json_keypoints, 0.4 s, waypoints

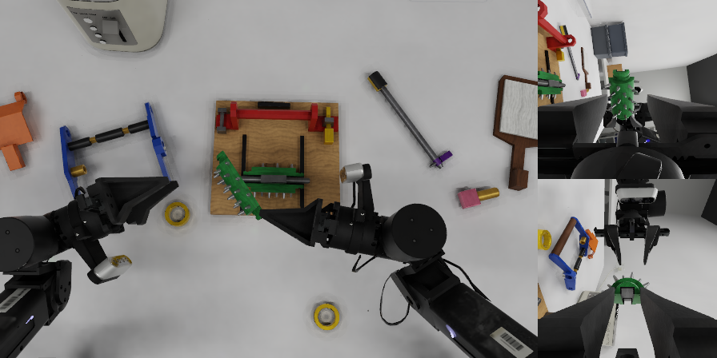R 249 5 186, 17 98 -2, -11 4 99, 27. L 289 144 196, 41 -91 8, -13 3 99, 45. Camera 160 5 759, 24 0 -97, 2 -100 0
{"right": {"points": [228.3, -113.3, 188.5, 251.7, 4.0, 162.9, 246.6, 5.7, 210.1]}, "left": {"points": [239.3, 252.7, 187.2, 284.6, 144.6, 229.0, 292.8, 142.8, 164.0]}}

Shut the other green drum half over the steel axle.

{"right": {"points": [228.4, -112.9, 189.6, 250.4, 5.0, 178.3, 248.1, 5.6, 198.4]}, "left": {"points": [249.5, 230.1, 186.7, 297.6, 123.0, 227.8, 304.6, 121.3, 162.3]}}
